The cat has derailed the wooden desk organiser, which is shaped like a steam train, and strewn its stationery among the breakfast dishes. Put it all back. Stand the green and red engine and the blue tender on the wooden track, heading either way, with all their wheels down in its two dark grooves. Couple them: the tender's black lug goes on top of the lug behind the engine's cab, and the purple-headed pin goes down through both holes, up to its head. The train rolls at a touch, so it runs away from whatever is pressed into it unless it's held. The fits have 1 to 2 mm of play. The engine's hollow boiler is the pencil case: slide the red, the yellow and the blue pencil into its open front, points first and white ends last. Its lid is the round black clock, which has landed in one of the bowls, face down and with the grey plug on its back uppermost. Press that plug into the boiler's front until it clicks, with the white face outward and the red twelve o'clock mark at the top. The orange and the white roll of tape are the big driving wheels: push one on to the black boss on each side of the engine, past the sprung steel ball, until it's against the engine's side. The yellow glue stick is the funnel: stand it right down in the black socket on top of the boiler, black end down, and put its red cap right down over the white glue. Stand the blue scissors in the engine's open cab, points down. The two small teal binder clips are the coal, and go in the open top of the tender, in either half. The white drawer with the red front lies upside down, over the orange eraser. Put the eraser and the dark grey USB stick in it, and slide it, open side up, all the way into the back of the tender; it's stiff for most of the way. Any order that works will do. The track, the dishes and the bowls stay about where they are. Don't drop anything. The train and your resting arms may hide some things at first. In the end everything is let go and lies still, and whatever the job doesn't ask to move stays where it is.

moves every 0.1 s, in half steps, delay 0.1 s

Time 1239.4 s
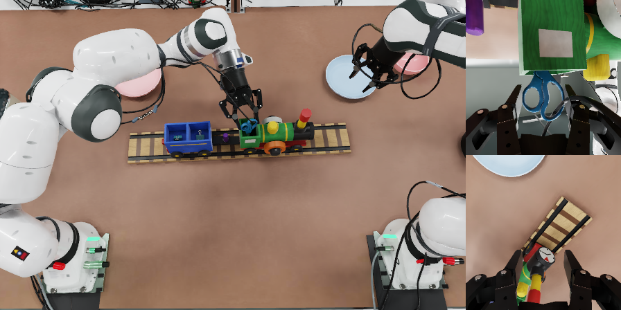C569 R592701385478597492559507420053e627593280 L510721360531546417594495533056e413645337

L504516508506502496490
L504516508506502496490
L502514506504502498490
L502514504
L500512502
L500508502
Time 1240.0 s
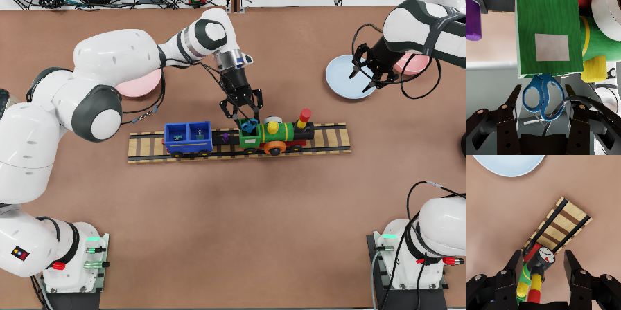C569 R592701385478597492559507420053e627593280 L510723360532547417594493532056e413645337

L500504502
hold
hold
hold
hold
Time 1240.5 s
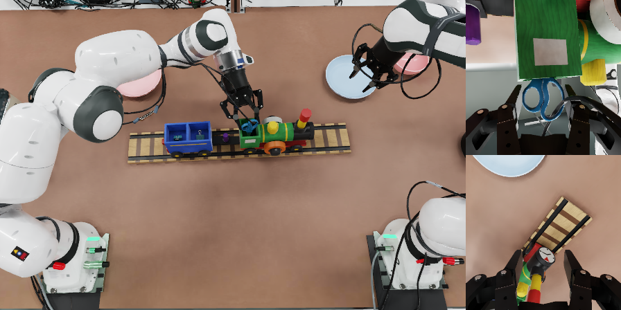C569 R592701385478597492559507420053e627593280 L510723361531548418595493532056e414646337

hold
L498500498500500500522
L498500498500500500522
L498500498500500500522
L498500498500500500515
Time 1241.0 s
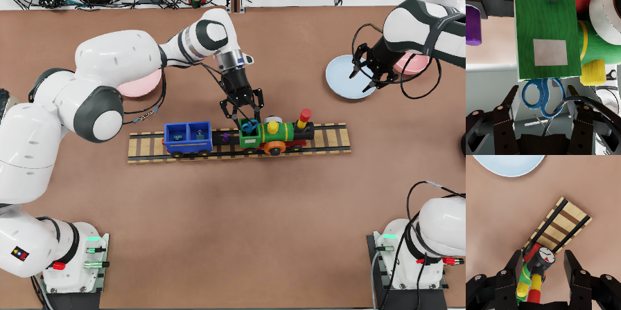C569 R592701385478597492559507420053e627593280 L510723361531548418595493532069e414646337

hold
hold
hold
hold
hold
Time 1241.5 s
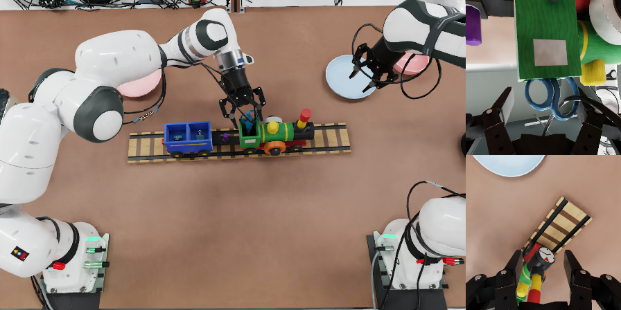C569 R592701385478597492559507420053e627593280 L510723361531548418595493532078e414646337

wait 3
L494492510
L492484522
L474474538502500500500
L460464548504500502500
L422460545512500504500
L390458537518500506500
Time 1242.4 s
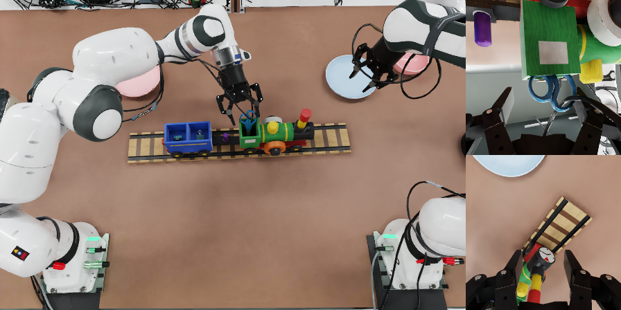C569 R592701385478597492559507420053e627593280 L507722365531550419595493532078e412645337

L354454525526502510500
L332450514530500512500
L322448506534498512500
L318448500536498512500
L318452494536498512500
